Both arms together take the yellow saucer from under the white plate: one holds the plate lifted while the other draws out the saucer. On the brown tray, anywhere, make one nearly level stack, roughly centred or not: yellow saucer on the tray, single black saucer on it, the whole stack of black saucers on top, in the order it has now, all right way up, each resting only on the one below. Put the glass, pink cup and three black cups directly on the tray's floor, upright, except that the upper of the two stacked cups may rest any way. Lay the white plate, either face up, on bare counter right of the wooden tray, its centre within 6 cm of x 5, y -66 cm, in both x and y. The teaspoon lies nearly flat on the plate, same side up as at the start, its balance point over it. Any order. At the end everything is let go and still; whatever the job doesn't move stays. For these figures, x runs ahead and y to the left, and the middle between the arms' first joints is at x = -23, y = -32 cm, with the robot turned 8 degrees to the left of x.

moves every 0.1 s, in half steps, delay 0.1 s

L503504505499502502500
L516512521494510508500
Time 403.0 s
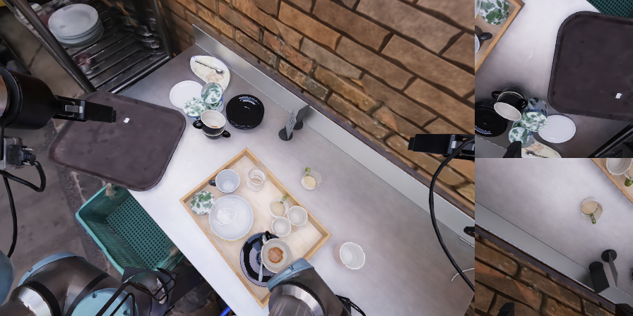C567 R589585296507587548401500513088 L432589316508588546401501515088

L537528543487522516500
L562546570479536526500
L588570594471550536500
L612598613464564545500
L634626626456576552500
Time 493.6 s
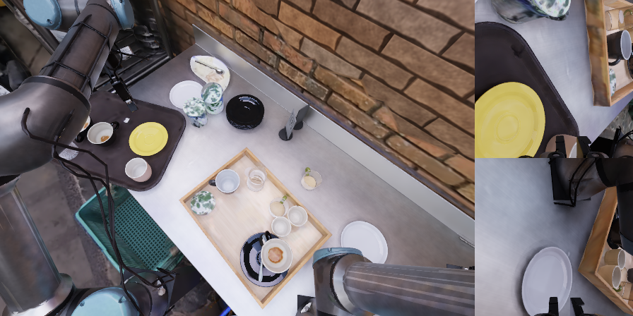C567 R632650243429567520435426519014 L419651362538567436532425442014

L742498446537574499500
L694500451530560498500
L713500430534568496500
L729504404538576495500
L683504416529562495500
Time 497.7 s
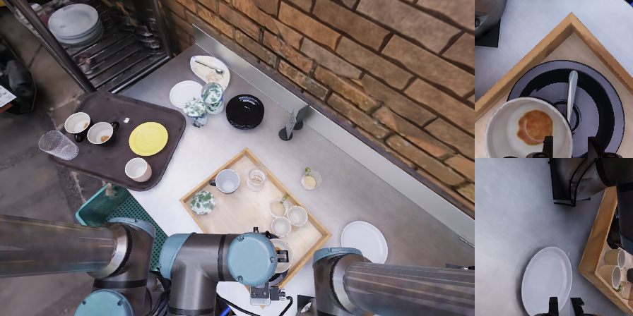C567 R632650243429567520436426519014 L519668251515599500401515501034

L503516500
L503514500
L502514501
L502512501
L502510501
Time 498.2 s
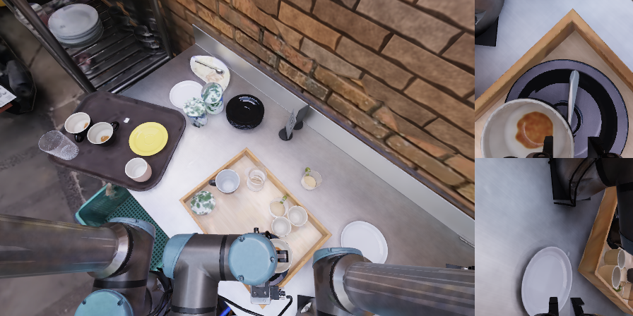C567 R632650243429567520436426519014 L520671251515599500401515501034

L500510500
L500508500
L500508500
L500508500
L503508500
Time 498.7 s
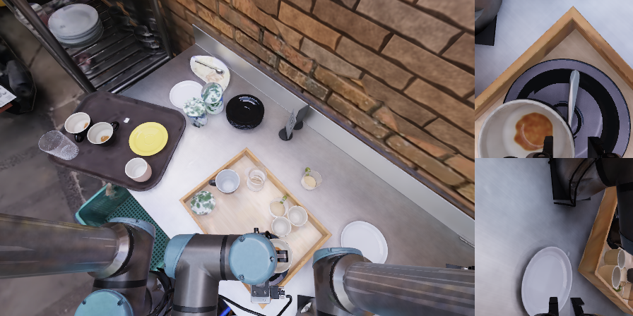C567 R632650243429567520436426519014 L520672251515599500401515501034

L503508500
L503508500
L500508500
L500508500
L500508500
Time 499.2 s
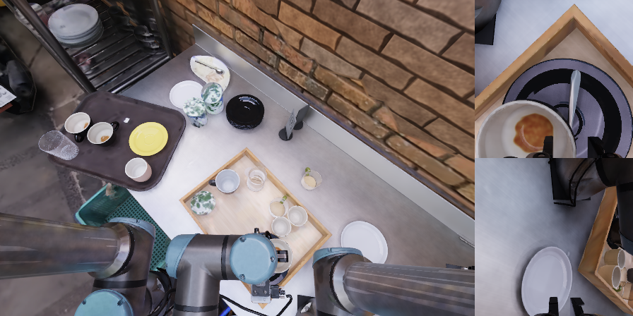C567 R632650243429567520436426519014 L520673251515599500401515501034

L500506500
hold
hold
hold
hold
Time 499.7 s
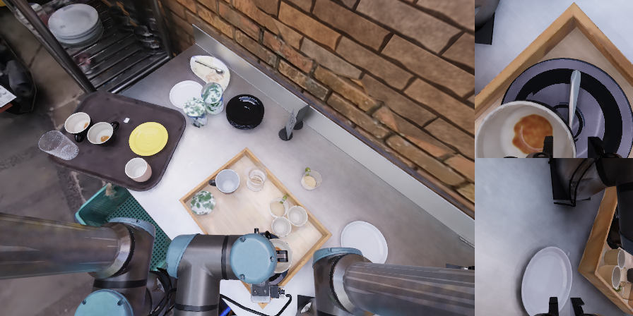C567 R632650243429567520436426519014 L520674251515599500401515501034

L500498500500500500466
L500498500500500500466
L500496500500500500466
L500494500
L500490500498500499480
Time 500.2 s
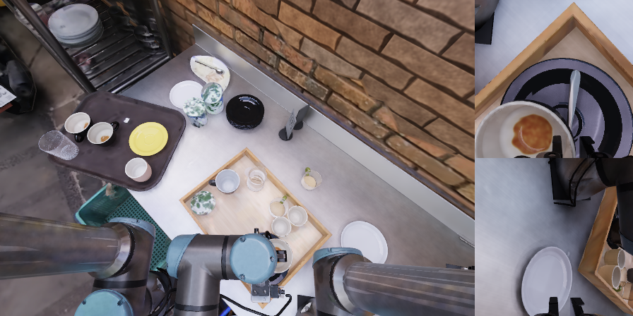C567 R632650243429567520436426519014 L520674251515599500401515501014

L500484500498500499492
L503462500498500499492
L503440500500500500492
L497410507
L489386514
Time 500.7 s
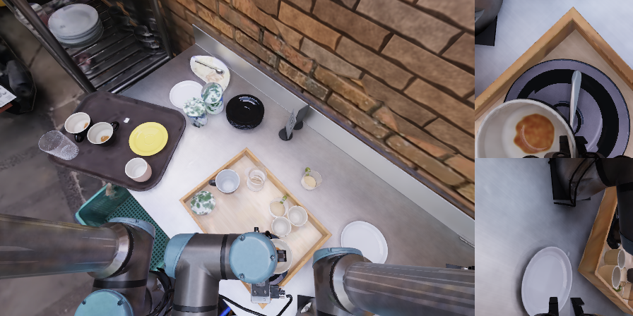C567 R632650243429567520436426519014 L520670251514599500401514501008

L470366535
L451356551
L437350565
L428346573
L444382557
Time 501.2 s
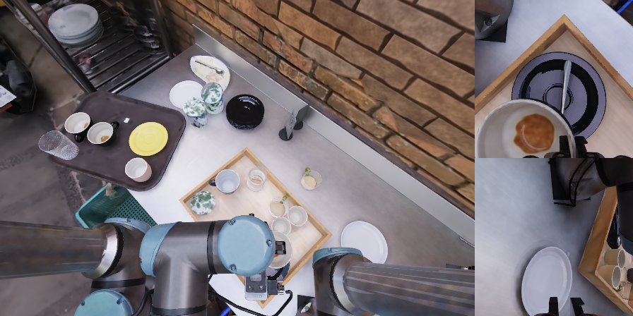C567 R632650243429567520436426519014 L515651257514599500401514501008

L439382559
L438378561
L432366568
L427356575
L442386559
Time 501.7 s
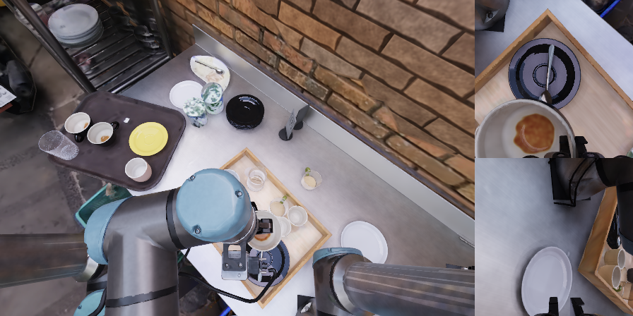C567 R632650243429567520436426519014 L506633266514599500401514501008

L459420539
L475454521
L488476511
L496488505
L499492502
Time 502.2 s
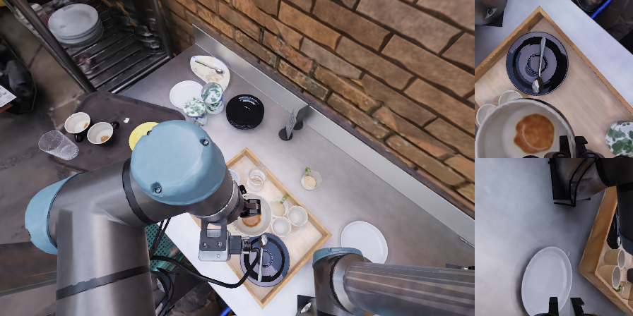C567 R632650243429567520436426519014 L500621272514599500401514501008

L500496500
hold
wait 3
L502502507500496500492
L504502527500484500492
L505504558499468502492
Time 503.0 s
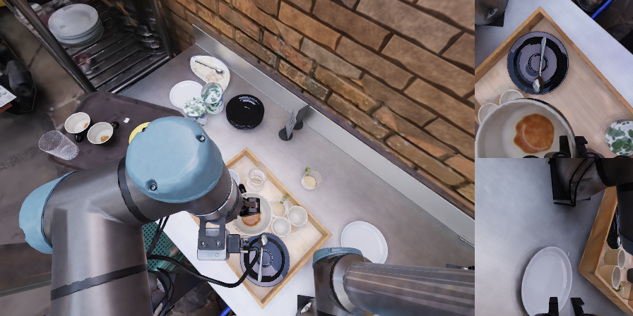C567 R632650243429567520436426519014 L499620273515599500401515501008

L505506599499446502492
L498510645497422503492
L488518690497400503492
L465530734497380503492
L437544773497364503492
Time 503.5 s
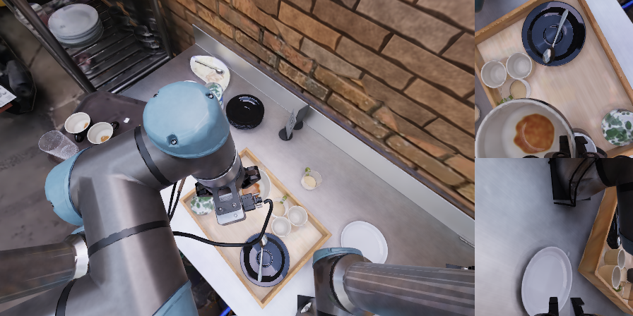C567 R632650243429567520436426519014 L500622289513599503405514471008

L439538718499392502492
L406552740500382503492
L366568759500372503492
L383558709500396503492
L336576732499382502492
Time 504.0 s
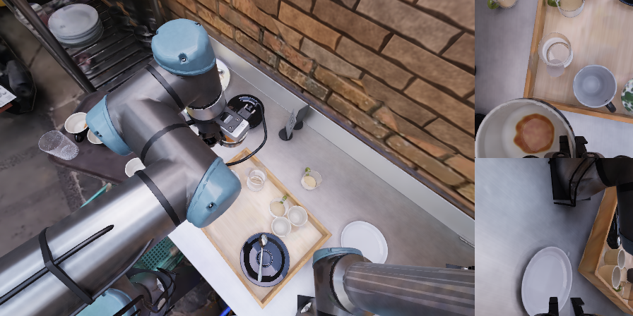C567 R632650243429567520436426519014 L489628325508599510441512420008

L370558668499412502492
L319578693500396500492
L354562642500420500492
L297586665502400501492
L340568622502424501492
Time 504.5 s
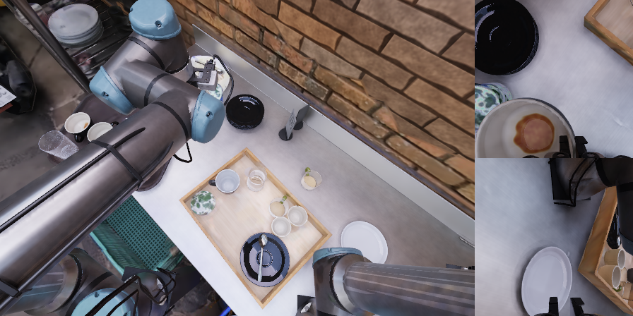C567 R632650243429567520436426519014 L467638354501599512490512401008

L282592640502404501492
L327572602502428501492
L272596611502410501492
L321574582502432501492
L271596583502416501492
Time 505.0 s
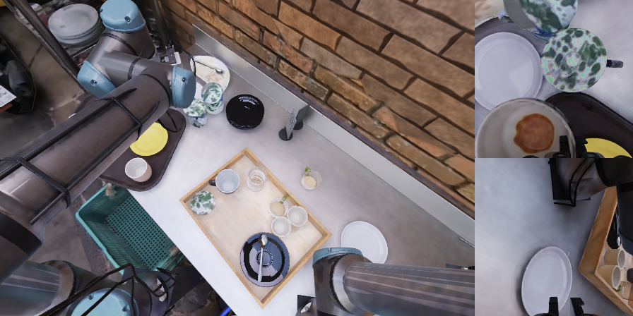C567 R632650243429567520436426519014 L438650373496599512533512406008

L239610575502408501492
L285590556502424501492
L269598545502422501492
L277594528502426501492
L293590518502432501492
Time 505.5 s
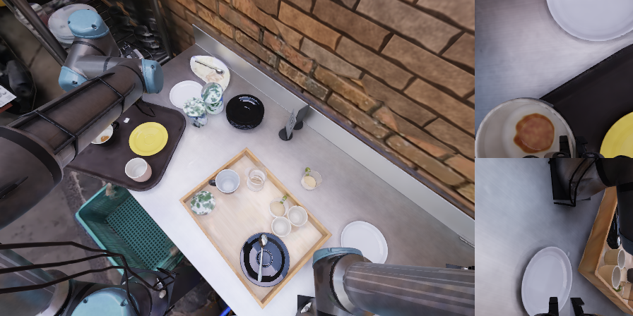C567 R632650243429567520436426519014 L405664383491599510568513428008

L332574508502446501492
L385552502500464503492
L430532500500478503492
L462518500499488502492
L482508501
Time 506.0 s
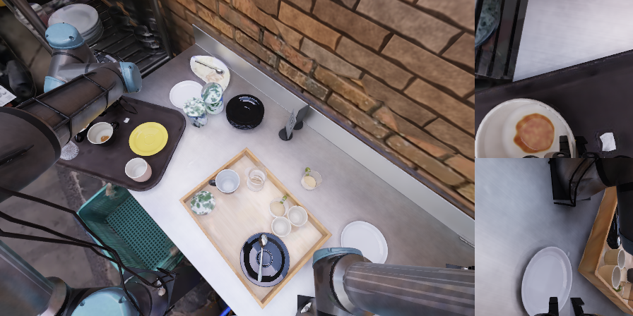C567 R632650243429567520436426519014 L383674385488599508584514448008

L490504500
L494504498
L497504497
L498502499
hold
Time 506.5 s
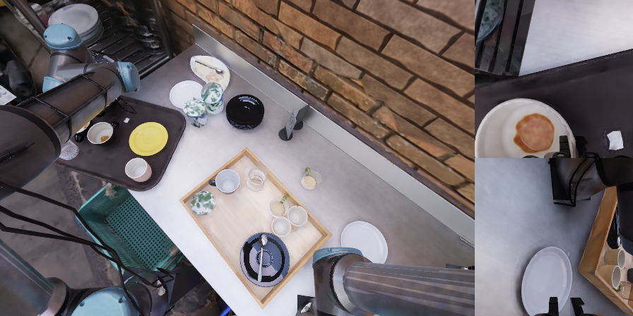C567 R632650243429567520436426519014 L381675385487599507585514450008

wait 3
R498496499
R496492499
R490482500
R483470499
R474454500
R467440499
R473450499
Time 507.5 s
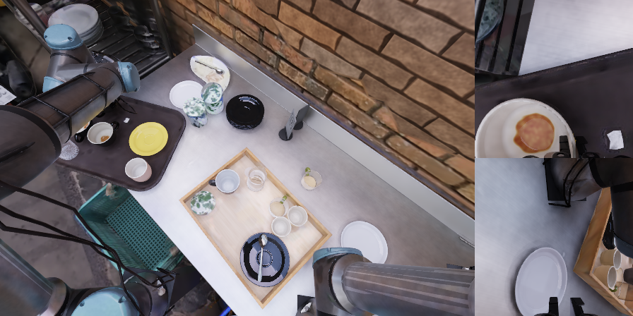C567 R630646243428567520436426519014 L381675385487599507585514449008

R480462499
R488478498
R496488499
R498494499
R501496498
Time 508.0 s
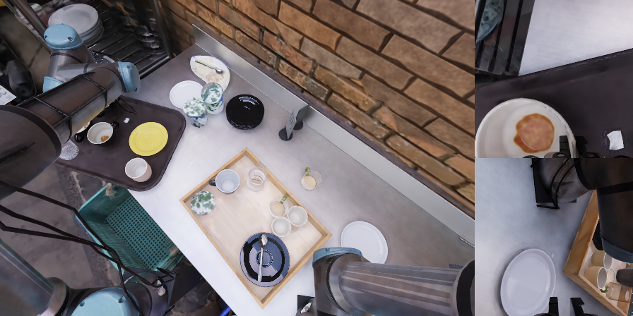C567 R627641243428567520436426518014 L381675385487599507585514449008

hold
hold
R499502502501496498500
R490506512504490495500
R475512528506476492500
R454518548511462486500
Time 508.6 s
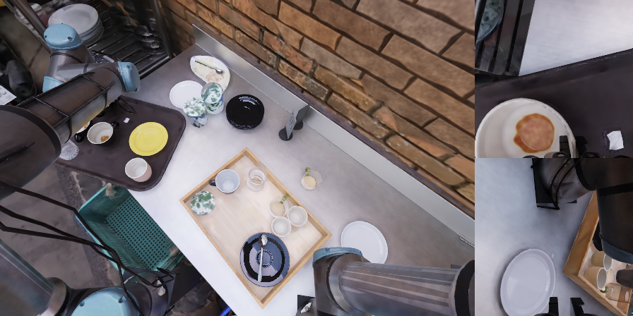C567 R627641243429567520435426517014 L381675385487599507585514449008

R432526568518444481500
R409532584523428478500
R388540594529412474500
R366546600534398471500
R346552599539384470500
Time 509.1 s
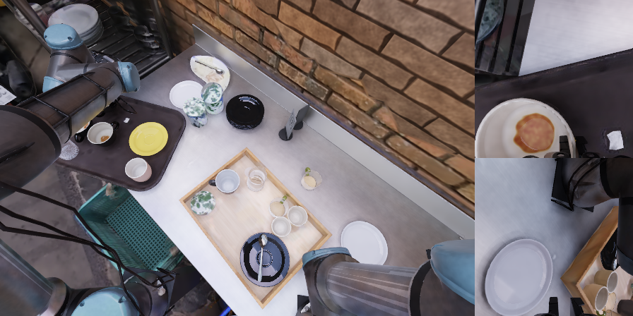C567 R617645253432573506426433490014 L381675385487599507585514449008

R327556594542372470500
R310558583547362471500
R297562570550352473500
R285564553550346476500
R279564535552340477500
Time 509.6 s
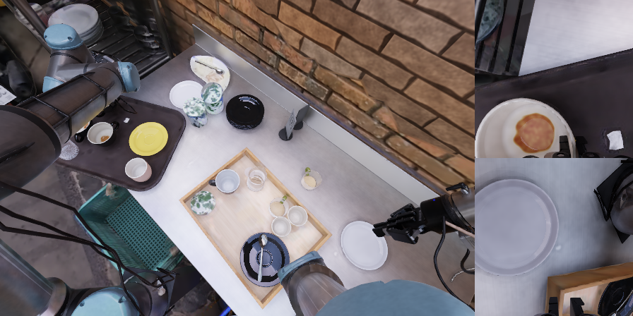C567 R592653267449585483445453431014 L381675385487599507585514449008

R280564515551336482500
R280564495551334485500
R288562476548334488500
R297560459547338489500
R311558445545342492500
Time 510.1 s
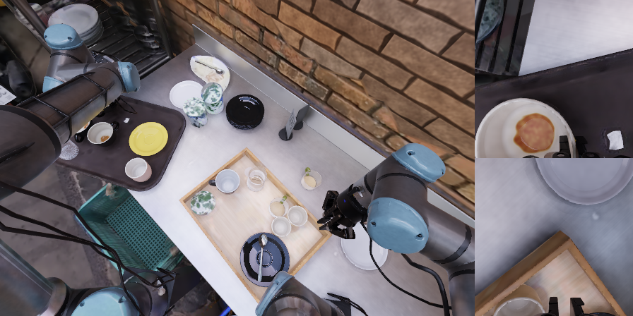C567 R559662270477594476516479403014 L381675385487599507585514449008

R325554433542348493500
R343552424539356496500
R361546421535366498500
R379542420531380497500
R398536426527394499500
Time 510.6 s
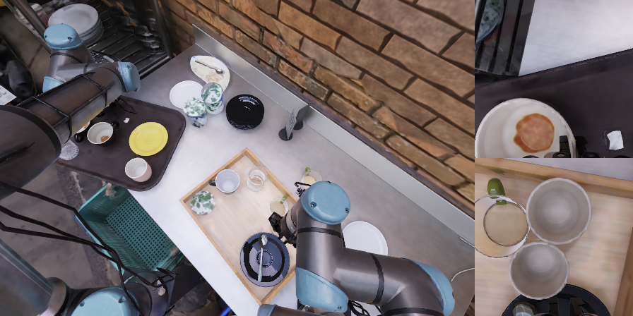C567 R534669261496599488580496440014 L381675385487599507585514449008

R418532433522410498500
R436526443518428499500
R456520456513448500500
R471514469508466499500
R482508481506480499500
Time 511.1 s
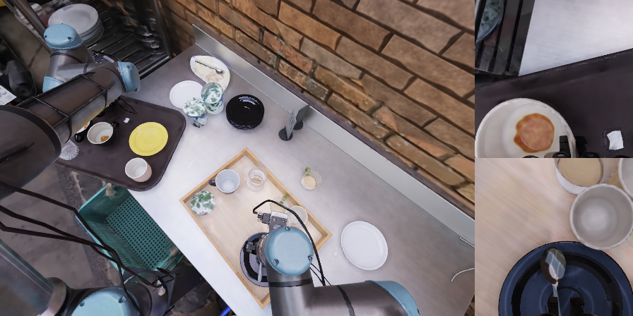C567 R522673252500600499598500480014 L381675385487599507585514449008

R490506490503490500500
R495504493
R497504495
R497504495
R498502496
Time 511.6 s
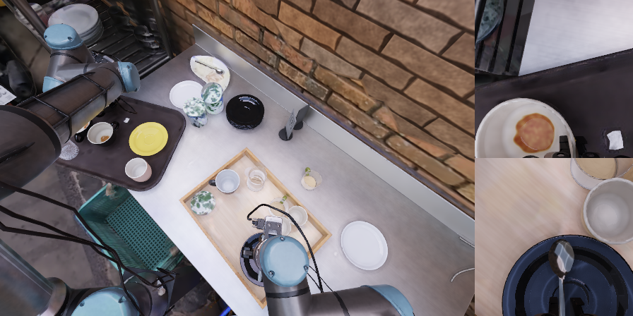C567 R521674250500600500599500485014 L381675385487599507585514449008

hold
hold
hold
hold
R500506500500500500510 L500502500
R500512500500500500510 L500504500
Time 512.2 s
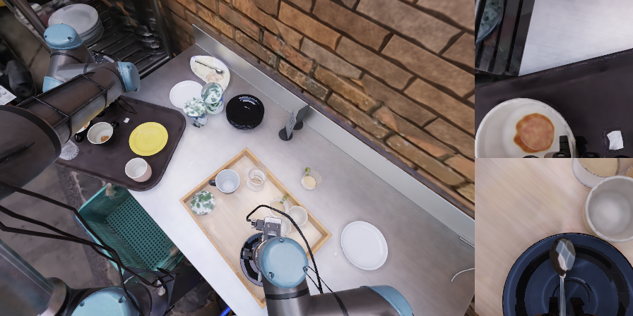C567 R520674250500600500599500486014 L381675385487599507585514449008

R500518500500500500510 L498506499503500500492
R500520500500500500510 L498508499
R500520500500500500505 L498508499
R500520500 L498508499
R500518500 L498506499
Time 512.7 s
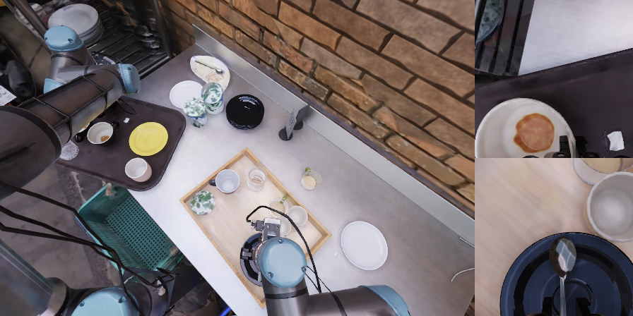C567 R520677250500600500599500486024 L381675385487599508585515450008

R500516500 L498506499
R500514500 L498506499
R500512500 L500506500
R500512500 L500506500
R500510500 L500506500
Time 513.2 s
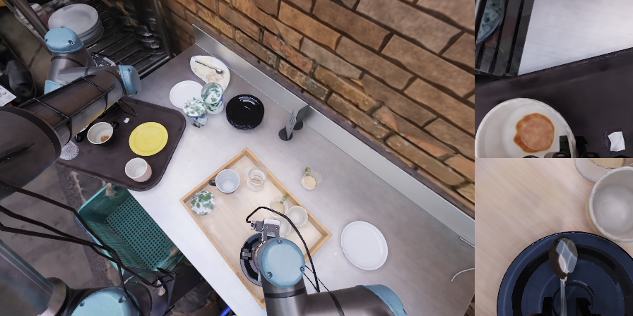C567 R520679250500600501599500486024 L381676385487599508585515450008

R500510500 L500506500
R500510500 L500504500
R500510500 L498504499
R500510500 L497504500
R502508501
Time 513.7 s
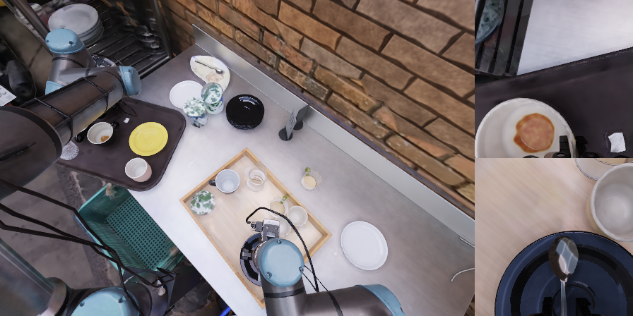C567 R520680250500600501599500486024 L381677385487599508585515450008

R502508501
R502508501 L500502500
R502508501
R502508501 L500502500503500500492
R502508501
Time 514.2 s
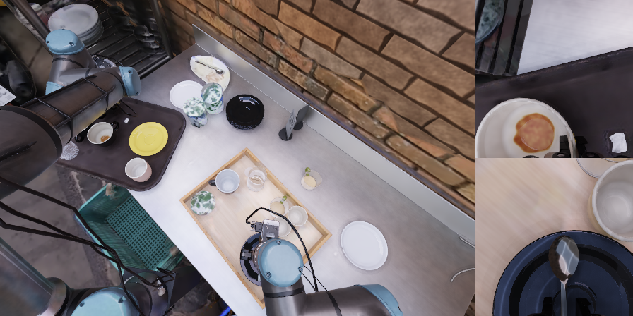C567 R520682249500600501599500486024 L380677385487599508585515450008

R500506503
R500504503
hold
hold
hold
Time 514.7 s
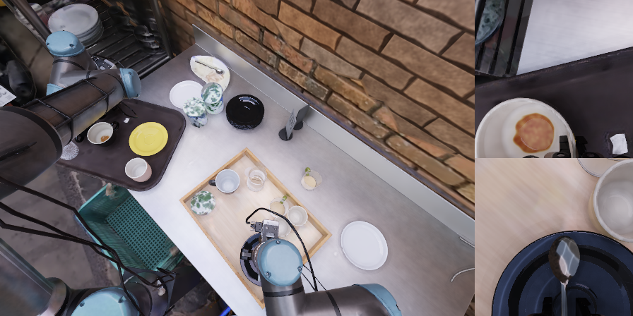C567 R520682250500600501599500486024 L380678385488599509585515450008

hold
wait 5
R500500500500500500476 L500498500500500500526
R502500501500500500476 L500496500500500500526
R500500503500498500476 L500496500500500500526
R502500504 L500498500500500500526
